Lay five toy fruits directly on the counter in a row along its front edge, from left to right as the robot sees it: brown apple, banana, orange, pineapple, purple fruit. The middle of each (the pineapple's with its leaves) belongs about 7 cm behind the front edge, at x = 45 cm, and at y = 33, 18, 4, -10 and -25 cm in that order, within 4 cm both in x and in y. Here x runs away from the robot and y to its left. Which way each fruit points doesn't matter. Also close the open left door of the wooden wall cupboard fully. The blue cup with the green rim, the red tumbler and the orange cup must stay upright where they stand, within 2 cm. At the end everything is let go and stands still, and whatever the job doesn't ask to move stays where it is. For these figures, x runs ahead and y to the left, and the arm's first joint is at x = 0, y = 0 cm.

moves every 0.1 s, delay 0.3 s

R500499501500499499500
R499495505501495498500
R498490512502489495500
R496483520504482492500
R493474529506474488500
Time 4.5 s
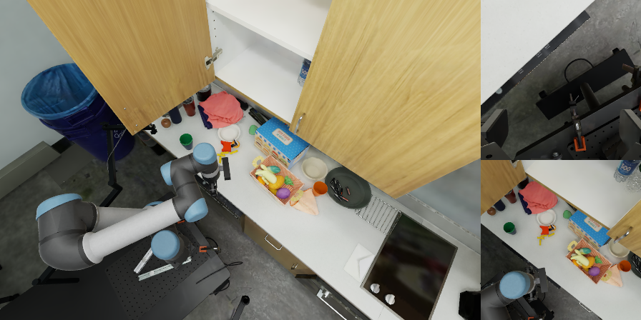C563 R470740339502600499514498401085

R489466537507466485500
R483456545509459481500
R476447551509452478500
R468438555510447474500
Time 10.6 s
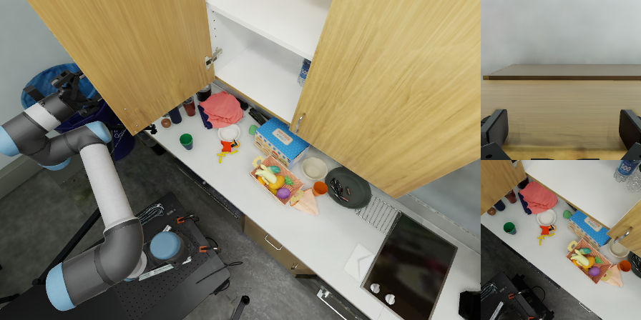C563 R388629385561502579502400501085

R521502493500504499500
R522502491500503499500
R520502491
R521503491500503500500
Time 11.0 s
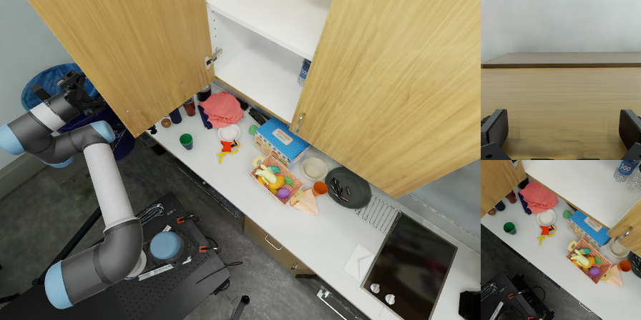C563 R393629384565501576501400500085

R521503491500503500500
R522503491500504500500
R520503491499503500500
R521502492499504500500
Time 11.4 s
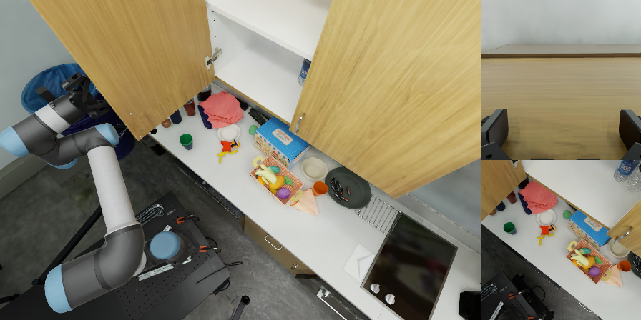C563 R397629382566500575500400500085

R522502492499504500500
R523502492499504500500
R521503493500504500500
R522503493500504500500
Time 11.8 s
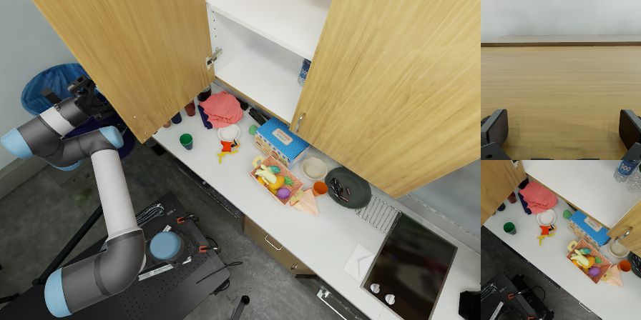C563 R402629379569500573500400500085

R522503493500504500500
R523503493499504500500
R521503494499504500500
R522503495499504500500
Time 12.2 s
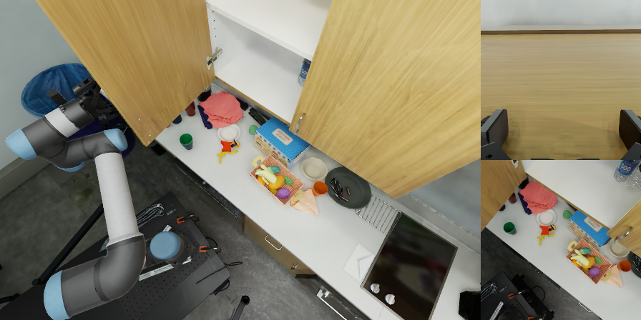C563 R407629377571500571501400500085

R523503495499505500500
R524503495500505500500
R522502496500505500500
R522502496500505500500
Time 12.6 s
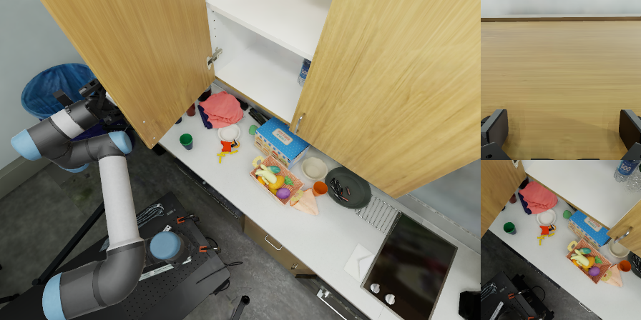C563 R412629375573500568501400500085

R523502496500505500500
R524503496499505500500
R522503497499504500500
R523503498499504500500
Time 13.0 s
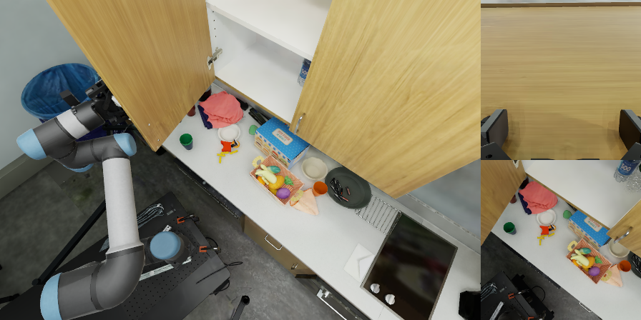C563 R418629373576500565501400499085

R523503498499504500500
R524503498499505500500
R523503498499505500500
R523503499500505500500
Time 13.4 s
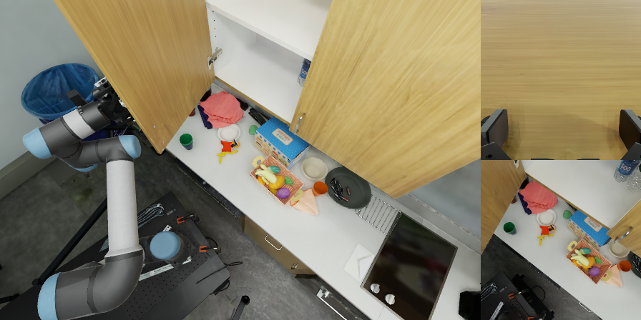C563 R422629372578500563501400500085

R524503499500504500500
R524503500500504500500
R523503500500503500500
R523503500499503500500
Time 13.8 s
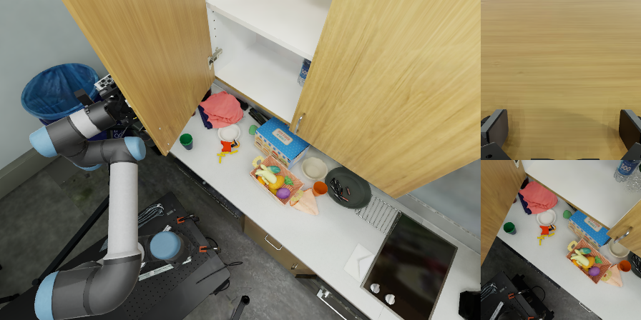C563 R428629371580500560501400500085

R523503500499503500500
R524503501499503500500
R523503501
R523503502
